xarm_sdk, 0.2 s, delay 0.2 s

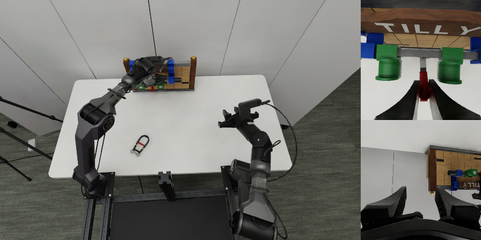R 233 -280 239, 85 19 -50, -22 97 0, 46. L 442 64 192, 42 3 -91, 4 -100 -1, 11. Camera -171 -48 936, 47 -2 -88, -5 -100 0
right.set_servo_cartesian([233.3, -280.3, 238.5, -179.5, 60.3, -166.7])
right.set_gripper_position(390)
left.set_servo_cartesian([442.4, 64.1, 191.7, -179.3, -25.1, 2.0])
left.set_gripper_position(97)

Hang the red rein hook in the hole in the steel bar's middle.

right.set_servo_cartesian([233.2, -280.2, 238.4, -179.5, 60.3, -166.7])
right.set_gripper_position(392)
left.set_servo_cartesian([446.6, 59.1, 194.0, -180.4, -25.6, 1.5])
left.set_gripper_position(0)
